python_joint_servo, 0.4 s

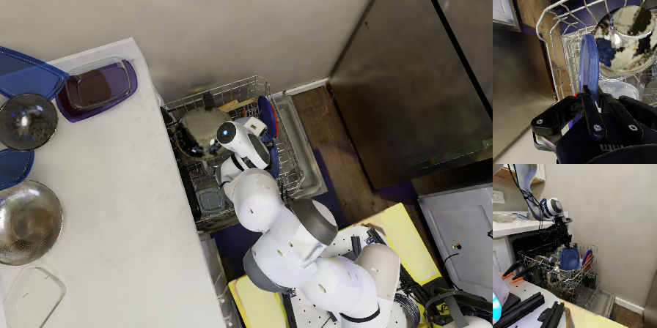R joints 47 40 -34 -121 6 144 29, 520 43 -140, -10 -35 -93, 25 89 -37, 14. Camera 276 224 1160, 17 -8 -98, -41 -91 0
arm.servo_j([0.817, 0.691, -0.596, -2.114, 0.105, 2.514, 0.500])
arm.gripper.move(0.014)

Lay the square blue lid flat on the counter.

arm.servo_j([0.875, 0.376, -0.654, -2.178, 0.065, 2.367, 0.480])
arm.gripper.move(0.000)
